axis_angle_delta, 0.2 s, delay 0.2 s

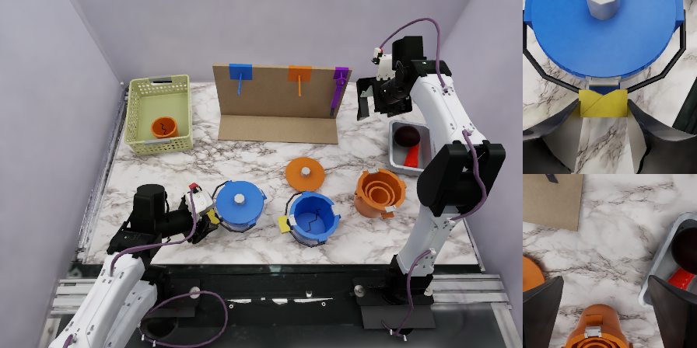R 465 -295 186, 50 7 -86, 13 -99 0, 89. L 179 178 93, 44 -75 -50, -86 -50 0, 44. Camera -109 44 852, 49 -1 -87, -1 -100 0

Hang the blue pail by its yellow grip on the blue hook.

right position: 0.0 0.0 0.0; rotation: 0.06 -0.01 1.00 0.1; gripper: 8.9
left position: 0.2 -0.6 4.7; rotation: -0.88 -0.48 -0.07 10.3; gripper: 4.1
